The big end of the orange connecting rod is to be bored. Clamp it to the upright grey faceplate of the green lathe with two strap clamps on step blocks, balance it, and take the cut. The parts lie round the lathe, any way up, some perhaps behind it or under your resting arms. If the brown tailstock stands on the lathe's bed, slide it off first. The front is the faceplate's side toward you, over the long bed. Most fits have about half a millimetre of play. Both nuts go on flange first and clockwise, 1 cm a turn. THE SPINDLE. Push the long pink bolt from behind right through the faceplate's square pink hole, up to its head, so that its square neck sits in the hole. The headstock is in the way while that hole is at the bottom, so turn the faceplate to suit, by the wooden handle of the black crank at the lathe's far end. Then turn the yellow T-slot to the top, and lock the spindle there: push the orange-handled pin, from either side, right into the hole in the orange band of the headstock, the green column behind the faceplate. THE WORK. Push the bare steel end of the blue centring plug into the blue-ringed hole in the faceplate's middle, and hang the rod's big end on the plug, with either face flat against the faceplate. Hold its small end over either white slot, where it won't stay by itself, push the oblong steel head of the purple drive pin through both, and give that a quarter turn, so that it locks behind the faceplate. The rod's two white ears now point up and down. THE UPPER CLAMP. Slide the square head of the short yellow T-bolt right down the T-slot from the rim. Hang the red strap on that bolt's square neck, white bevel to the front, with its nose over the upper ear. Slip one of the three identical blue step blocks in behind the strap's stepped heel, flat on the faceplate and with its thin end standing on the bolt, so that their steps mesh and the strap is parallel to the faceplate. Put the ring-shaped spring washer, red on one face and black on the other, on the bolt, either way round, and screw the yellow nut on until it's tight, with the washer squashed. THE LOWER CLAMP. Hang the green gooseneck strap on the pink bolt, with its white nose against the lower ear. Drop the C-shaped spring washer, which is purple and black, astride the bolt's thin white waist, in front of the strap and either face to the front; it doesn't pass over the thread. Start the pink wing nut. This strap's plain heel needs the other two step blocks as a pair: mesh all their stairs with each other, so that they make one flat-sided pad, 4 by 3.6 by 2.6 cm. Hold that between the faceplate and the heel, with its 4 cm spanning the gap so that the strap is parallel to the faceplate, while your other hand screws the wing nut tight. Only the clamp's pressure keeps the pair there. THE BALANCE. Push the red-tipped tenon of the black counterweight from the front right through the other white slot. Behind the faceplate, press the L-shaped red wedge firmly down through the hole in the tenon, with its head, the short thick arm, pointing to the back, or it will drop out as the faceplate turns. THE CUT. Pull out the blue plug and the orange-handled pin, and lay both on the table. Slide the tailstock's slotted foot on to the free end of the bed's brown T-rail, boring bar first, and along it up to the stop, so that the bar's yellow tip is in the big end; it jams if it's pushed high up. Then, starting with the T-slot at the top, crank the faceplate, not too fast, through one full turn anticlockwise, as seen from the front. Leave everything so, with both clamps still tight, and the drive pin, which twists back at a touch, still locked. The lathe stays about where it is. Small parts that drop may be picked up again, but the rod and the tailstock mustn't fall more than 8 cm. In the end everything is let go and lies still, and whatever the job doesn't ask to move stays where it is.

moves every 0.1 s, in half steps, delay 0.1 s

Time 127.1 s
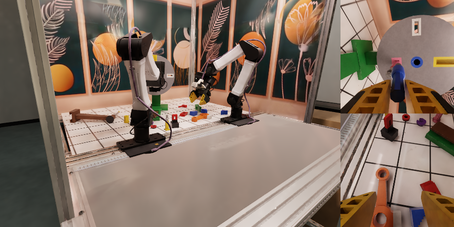C515 R537559522447569451430497571059 L473530530474515596505402517016

R531544469495502487500 L506424530531500490490
R530542474494504485500 L506424525529500491490
R531538478494504485500 L506424523529500491490
R531538478496504485500 L504426524529500491490
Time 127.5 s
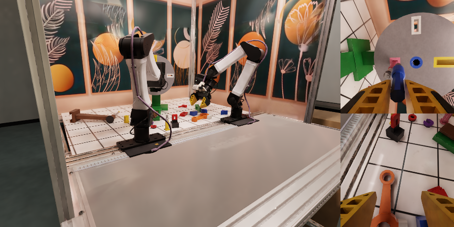C515 R537562518448568449428496569059 L473530533474514596505401515016

R534538479496506485500 L504424524529500491490
R534538479496506485500 L504426524527500491490
R535536483496506485500 L504426522527502491490
R534534489496506483500 L504426517527502491490
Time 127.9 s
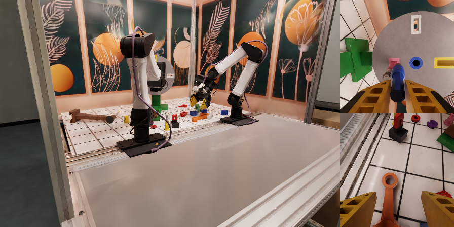C515 R536564515448568448427496568059 L473529535474513596505401515016

R535530491496506483500 L504430515527502491490
R535530493497506482500 L505430513527502493490
R537530493497506482500 L505430513527502493490
R537530493495506481500 L505428513527502493490
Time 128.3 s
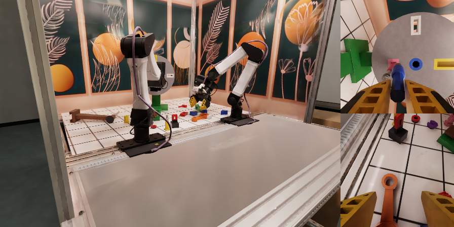C515 R536564515447567448427495568059 L473529535474513596504401514016

R539530492495506481500 L505434511525502494490
R534526495497506482500 L504450507519502495490
R526518497498506486500 L502472501512500497490
R519512501501506489500 L502488500
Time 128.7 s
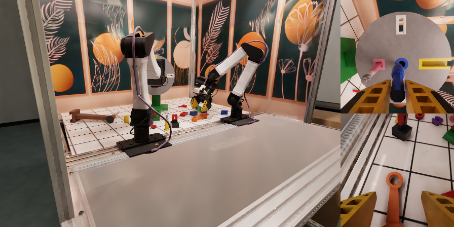C515 R538567513449568447427499568059 L474522537474504597502400505016

R513510503502504491500 L500496500
R509508504500502494500
R505506505
R503504503
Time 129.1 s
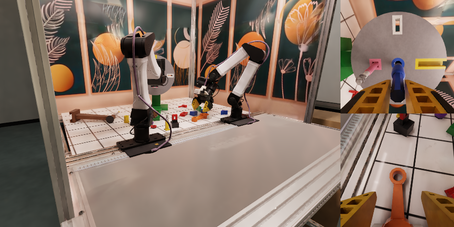C515 R540568513451570448428501570059 L474520537474502597501400502016

hold
hold
hold
hold
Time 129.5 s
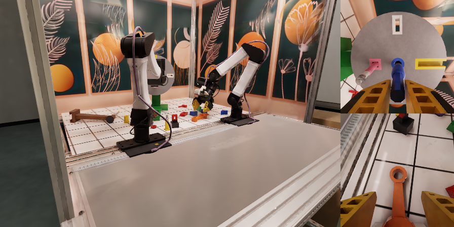C515 R541568514451570448429502570059 L474520537474502597501400502016

hold
hold
hold
L501502504
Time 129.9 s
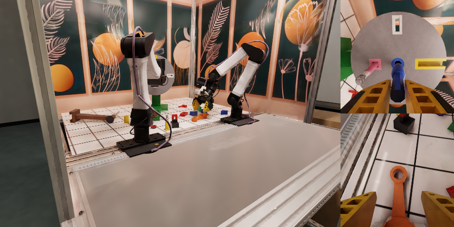C515 R541568513452570448428502570059 L474520537474502597501400502016

R498498500 L502502508
R498498500 L501502512
L500506515
R498498500 L498506509
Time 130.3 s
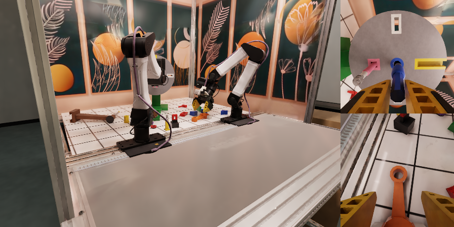C515 R541568514452570448428502570059 L474520539474502597501400502016

L497506505
L496502501
L496502501
L496502501
L496500501
L496500501
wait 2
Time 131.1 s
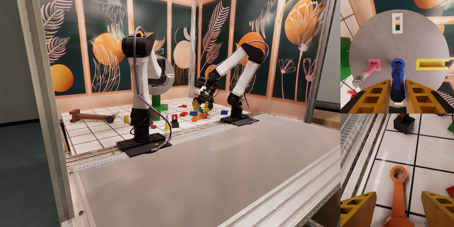C515 R541568514452570448428502570059 L474520539474502597501400503016

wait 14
L500502500500500502490
hold
L500502502
L499498504
L500496508
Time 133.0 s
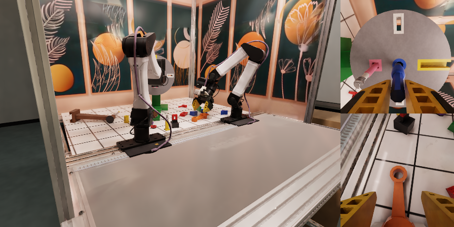C515 R541568514452570448428502570059 L474521539474503597502400504016

L499494513
L500492516
L500500500500500500490
hold
